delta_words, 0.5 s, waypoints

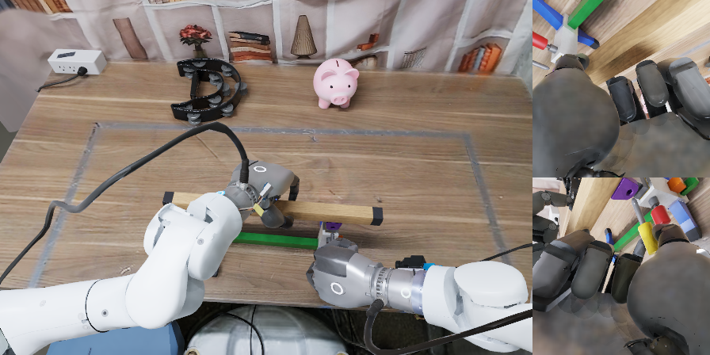R 122 647 226, 7 71 70, 100 -1 -9, 14, tips -34 -153 231, -34 -175 231, -9 -140 134, 11 -142 126, 27 -153 114. L 44 610 312, 25 97 -2, 9 -1 100, 27, tips -40 151 227, -39 186 228, -13 148 138, 9 151 137, 24 157 119. Camera 786, 0 85 53, 100 0 0

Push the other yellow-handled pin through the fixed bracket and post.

R right 1 up 1 away 12 tipaway 0 close 14t500500500i500500500l500500500 L down 1 near 1 tipaway 0 close 27
